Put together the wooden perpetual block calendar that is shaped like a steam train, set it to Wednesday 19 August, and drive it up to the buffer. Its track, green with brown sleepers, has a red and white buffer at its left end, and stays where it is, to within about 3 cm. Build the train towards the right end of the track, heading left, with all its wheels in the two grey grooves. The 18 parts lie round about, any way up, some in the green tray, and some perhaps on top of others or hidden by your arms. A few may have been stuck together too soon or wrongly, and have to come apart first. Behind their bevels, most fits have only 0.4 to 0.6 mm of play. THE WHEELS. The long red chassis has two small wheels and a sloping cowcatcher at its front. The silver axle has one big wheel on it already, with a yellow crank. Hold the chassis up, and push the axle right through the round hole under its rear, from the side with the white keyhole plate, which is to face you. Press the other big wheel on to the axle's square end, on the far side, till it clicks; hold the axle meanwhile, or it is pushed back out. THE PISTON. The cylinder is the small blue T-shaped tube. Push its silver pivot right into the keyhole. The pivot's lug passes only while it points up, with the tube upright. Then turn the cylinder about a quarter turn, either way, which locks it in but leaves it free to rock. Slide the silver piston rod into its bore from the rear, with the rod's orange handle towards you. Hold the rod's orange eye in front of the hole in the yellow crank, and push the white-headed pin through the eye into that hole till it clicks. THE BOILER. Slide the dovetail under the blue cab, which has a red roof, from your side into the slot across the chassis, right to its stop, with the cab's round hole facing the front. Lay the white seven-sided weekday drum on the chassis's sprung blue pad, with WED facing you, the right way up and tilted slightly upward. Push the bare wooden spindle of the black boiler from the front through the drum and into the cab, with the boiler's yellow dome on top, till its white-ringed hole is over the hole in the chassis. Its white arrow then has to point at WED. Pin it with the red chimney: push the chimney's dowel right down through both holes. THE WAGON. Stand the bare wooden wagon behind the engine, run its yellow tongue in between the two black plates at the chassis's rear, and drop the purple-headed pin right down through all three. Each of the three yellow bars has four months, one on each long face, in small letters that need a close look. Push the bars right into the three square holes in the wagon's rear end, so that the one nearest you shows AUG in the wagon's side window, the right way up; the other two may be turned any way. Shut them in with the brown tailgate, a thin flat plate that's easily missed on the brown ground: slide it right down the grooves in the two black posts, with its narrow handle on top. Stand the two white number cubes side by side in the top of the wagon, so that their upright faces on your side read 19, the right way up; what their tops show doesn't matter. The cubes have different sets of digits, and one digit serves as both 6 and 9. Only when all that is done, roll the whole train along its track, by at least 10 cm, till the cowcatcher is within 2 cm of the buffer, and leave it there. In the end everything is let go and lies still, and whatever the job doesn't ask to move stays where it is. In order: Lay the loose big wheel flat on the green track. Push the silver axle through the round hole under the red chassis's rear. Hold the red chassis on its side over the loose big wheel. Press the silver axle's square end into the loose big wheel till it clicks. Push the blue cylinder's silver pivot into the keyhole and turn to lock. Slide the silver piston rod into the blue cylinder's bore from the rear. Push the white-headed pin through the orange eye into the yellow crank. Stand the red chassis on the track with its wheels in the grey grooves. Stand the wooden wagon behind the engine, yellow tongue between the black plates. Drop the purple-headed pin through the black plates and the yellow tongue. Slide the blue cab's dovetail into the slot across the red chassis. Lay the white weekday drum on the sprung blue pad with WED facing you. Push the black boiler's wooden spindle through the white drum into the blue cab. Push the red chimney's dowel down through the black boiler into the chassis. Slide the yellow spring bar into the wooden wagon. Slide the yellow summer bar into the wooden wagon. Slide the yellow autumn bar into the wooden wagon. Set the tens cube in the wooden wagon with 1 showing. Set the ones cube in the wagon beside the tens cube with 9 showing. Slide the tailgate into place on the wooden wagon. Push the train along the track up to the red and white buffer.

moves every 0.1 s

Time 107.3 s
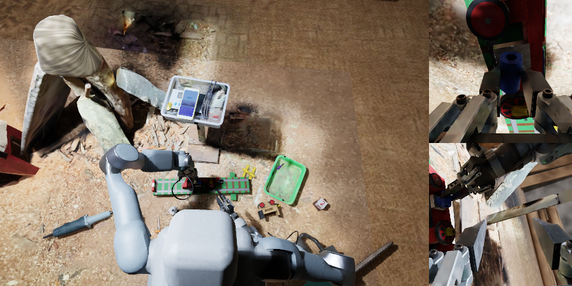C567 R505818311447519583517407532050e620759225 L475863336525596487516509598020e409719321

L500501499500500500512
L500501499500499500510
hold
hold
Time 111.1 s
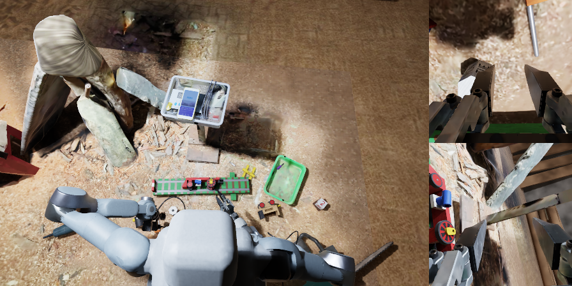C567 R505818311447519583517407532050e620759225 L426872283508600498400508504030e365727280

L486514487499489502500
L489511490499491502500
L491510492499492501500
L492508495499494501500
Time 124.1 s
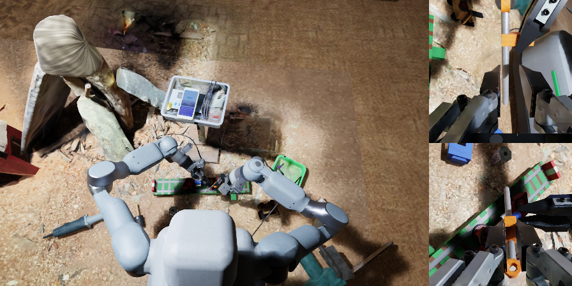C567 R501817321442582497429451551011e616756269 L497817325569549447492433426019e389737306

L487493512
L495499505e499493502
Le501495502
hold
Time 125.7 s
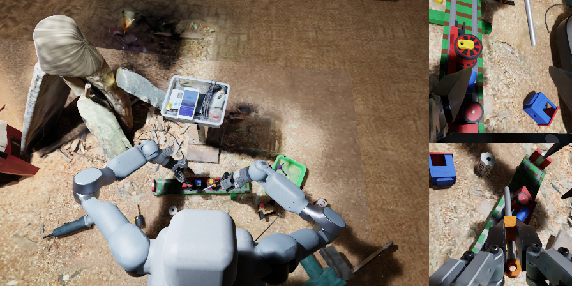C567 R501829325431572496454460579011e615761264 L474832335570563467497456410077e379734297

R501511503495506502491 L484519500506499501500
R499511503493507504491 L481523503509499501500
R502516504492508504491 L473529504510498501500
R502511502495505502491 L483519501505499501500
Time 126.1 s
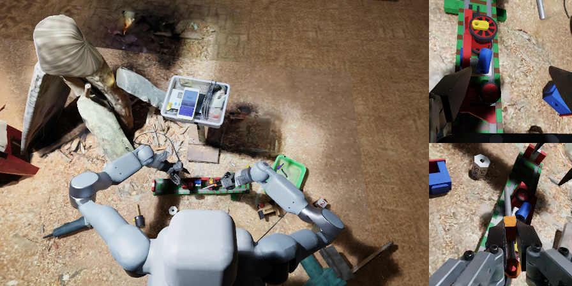C567 R502833326427568497464465586011e614763262 L467840337570567475498468405078e376736293

R501510502495505502491 L483520502505498501500
R499511504493507503491 L479524505509498500500e493510486
R501516504492509504491 L472531504510498501500e492511483
R501511502495506502491 L482520503506498501500
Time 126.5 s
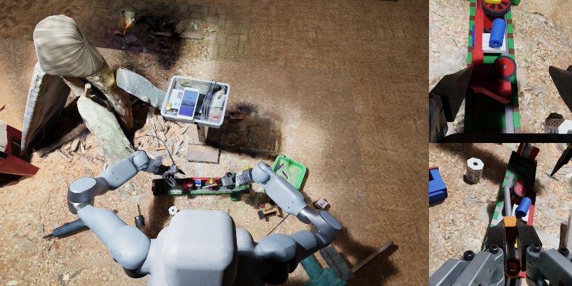C567 R502838327424565498474471592011e613765261 L460849338570569485499479402078e374739289

R501511501495505502491 L483518504506498501500
R499511504493507504491 L479522506509498501500
R501516504492509504491 L472530504510497501500
R501511502495505502491 L481521501506498501500
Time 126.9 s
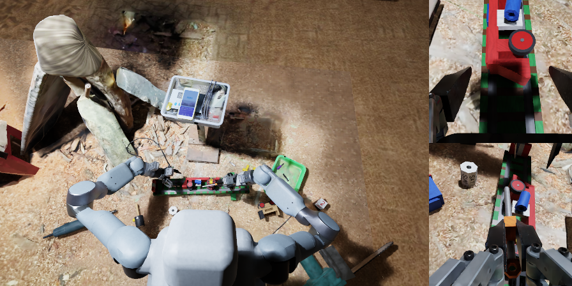C567 R502842329421561500484479596011e611767259 L453857341571571495502491400078e373741286

R500513502493507503491 L490510497
R500517505489511505491 L497501500
R502524505488513505491
R502522505490511504491
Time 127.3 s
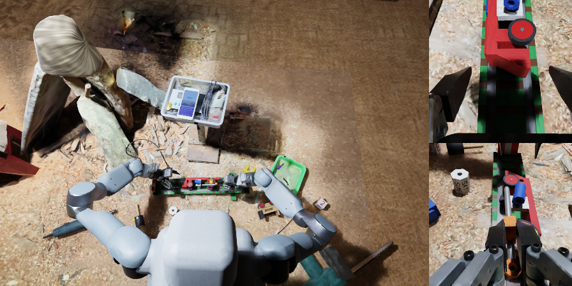C567 R502848331417556504499491600011e608771258 L451858340570571496502492400078e372741286

R501515503493507503491
R501511503494506503491e492510494
R501510503495506503491
R500510501495505502491
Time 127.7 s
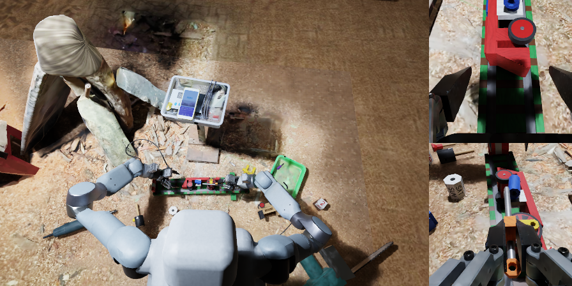C567 R502853332415553507508500600011e606774256 L451858340570571496503492400078e372741286

R500508501496504502491
R500506502496504502491
R501507502496504502491
R500508502496504502491
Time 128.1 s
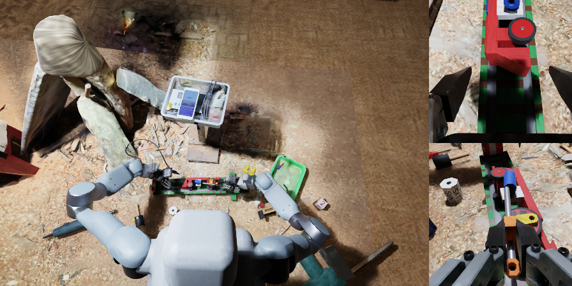C567 R502855333414551509514506599011e604776255 L451858340570571496503492400078e372741286

R500507501497503501491
R500504500
hold
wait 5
L508507500499500499500
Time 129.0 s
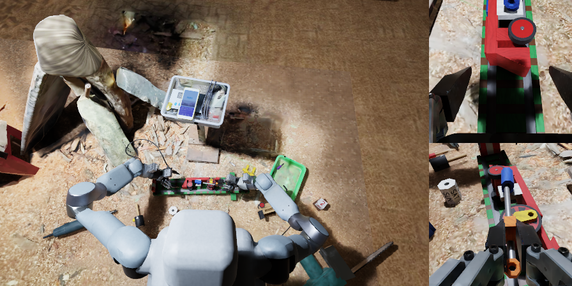C567 R502856333414550510516507598011e603777255 L451858341570571496503492400078e373741286

L514513500
L517514499499500498500
L512512500
L508510501
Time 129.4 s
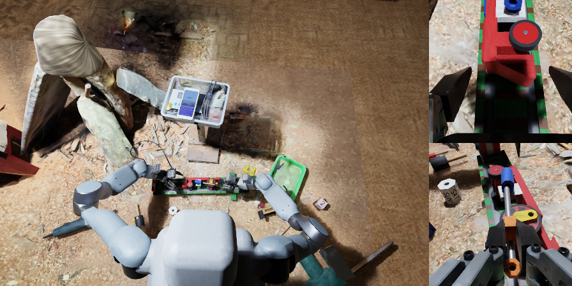C567 R502856333414550510516507598011e603777255 L456863340571570495502491400078e376745288

L508508500
L508506500
L507506500
L506506500
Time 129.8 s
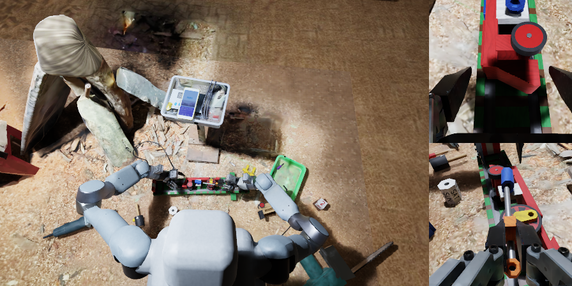C567 R502856333414550510516507598011e603777255 L459865340572570495502491400078e378747289

L506506500
L505505499
L503503499
L501502500
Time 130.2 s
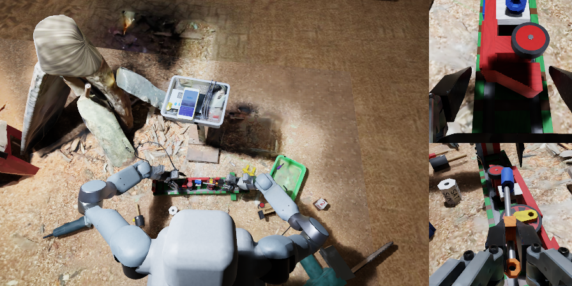C567 R502856333414550510516507598011e603777255 L460867340572570495502491400078e379748290

L501501500500500500460
L501501500500500500460
L502501499500500500460
L502501499500500500460
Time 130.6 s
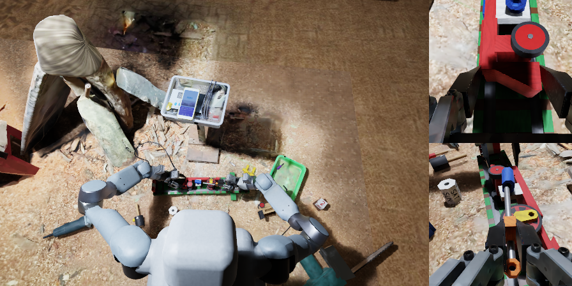C567 R502856333414550510516507598011e603777255 L460867340572570495502491400057e379748290

L502501500500500500460
L501501500500500500460
hold
hold
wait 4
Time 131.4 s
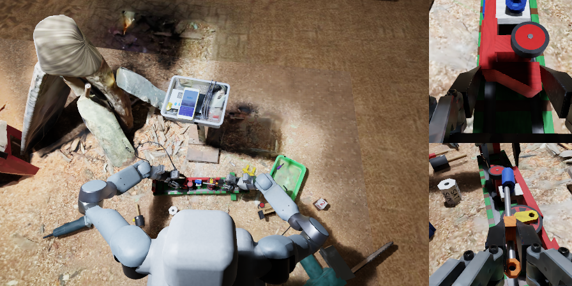C567 R502856333414550510516507598011e603777255 L460867340572570495502491400057e379748290

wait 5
R497501501
R495503502500500498490
R494503502
R496500502
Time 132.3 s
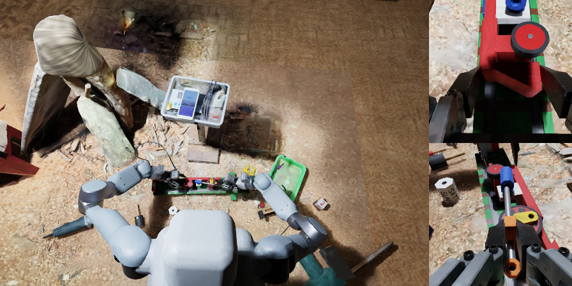C567 R501857334415552510516508598011e602777256 L461867340572570495502491400057e379748290

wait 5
R499501500
hold
R498500500
hold
hold
R498500500
R498500500
R498499500
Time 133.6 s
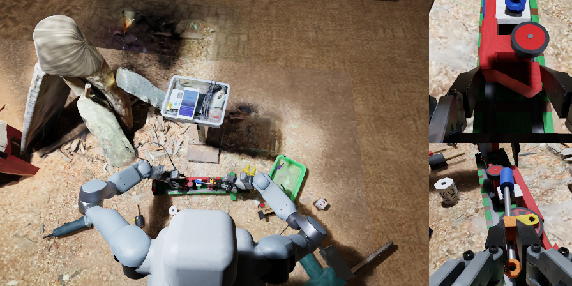C567 R500857334415552510516507598011e602778256 L460867340572570495502491400057e379748290

R498499500
R497500500
R497500500
R496500500
R496500500
R495501500
R500500500
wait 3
R502498501498500498490
R503496501496500496490
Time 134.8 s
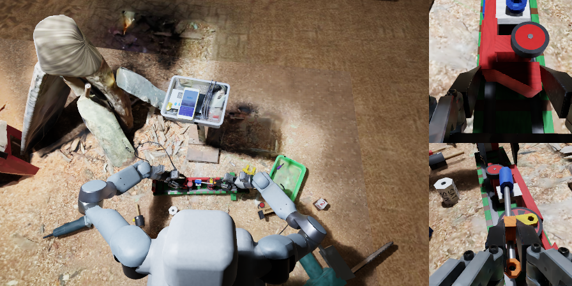C567 R500857335416554509517509598011e602777257 L460867340572570495502491400057e379748290

R502495502497500497490
R500497501
hold
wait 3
R502502500502498502490
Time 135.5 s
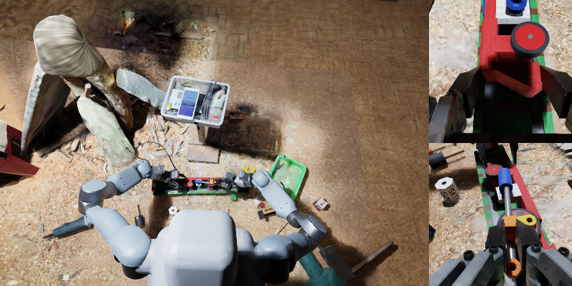C567 R500856335417555508516510598011e602777258 L461867340572570495502491400057e379748290

R503504500505496504490
R503504501503498502490
R502502501
hold
